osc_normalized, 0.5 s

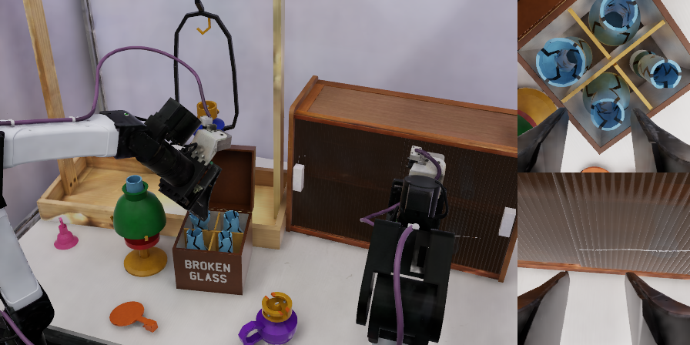R 410 -299 181, 97 3 -24, 3 -100 -3, 42. L 308 107 177, 54 -29 -79, -47 -88 1, 45. Camera -545 -301 884, 79 26 -55, 31 -95 0

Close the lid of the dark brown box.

[-0.025, -0.334, 0.031, -0.019, -0.005, -0.078, 0.02, 0.162, -0.011, 0.173, -0.025, -0.105, 0.225, -0.05]
